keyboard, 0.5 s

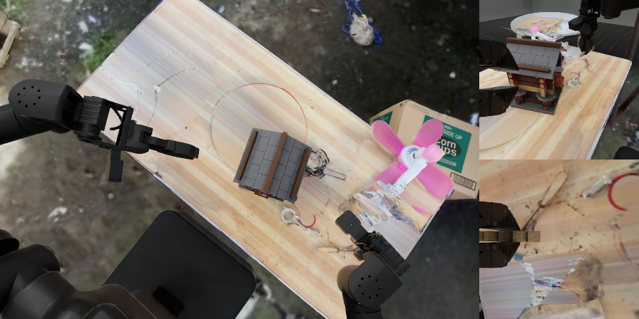R 384 930 -117, 19 98 -11, 77 -8 64, 16. L -127 742 150, 81 58 -11, -58 82 6, 24. Camera 985, 0 98 18, 100 0 0

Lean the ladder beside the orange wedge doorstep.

R> a63 r2 w15 i1 q18 l9 x16
